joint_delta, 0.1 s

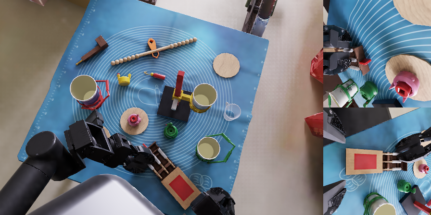R joints -2 -56 60 -130 -21 47 0, 179 -89 44, 19 46 -86, 93 -38 0, 82. L joints 22 12 2 -96 124 42 61, 220 87 25, 9 -63 -77, 84 -36 40, 9. Camera 165 10 941, 25 12 -96, 43 -90 0

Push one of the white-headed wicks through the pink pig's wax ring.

L506501508473521493531491
